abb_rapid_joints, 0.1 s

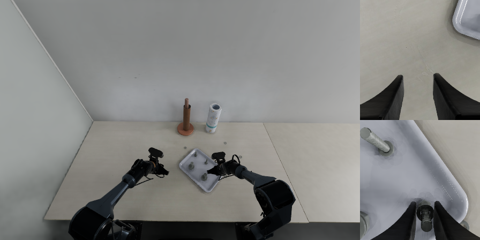R joints 22 99 -45 -3 23 13, 317 -192 42, 32 6 -95, 16 -99 0, 19. L joints -24 82 -48 -1 35 -1, 299 165 135, 41 -18 -89, -40 -92 0, 32. Camera -61 43 952, 66 0 -75, 0 -100 0
T_ROB_R: MoveAbsJ [21.8,99.3,-45.1,-3.4,22.7,13.5], vmax, fine, tool0;
T_ROB_R: g_MoveTo 18.6;
T_ROB_L: MoveAbsJ [-23.8,81.8,-47.7,-0.9,35.0,-0.5], vmax, fine, tool0;
T_ROB_L: g_MoveTo 32.0;

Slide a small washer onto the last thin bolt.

T_ROB_R: MoveAbsJ [22.1,99.7,-45.1,-4.1,22.8,14.0], vmax, fine, tool0;
T_ROB_R: g_MoveTo 15.2;
T_ROB_L: g_MoveTo 32.7;
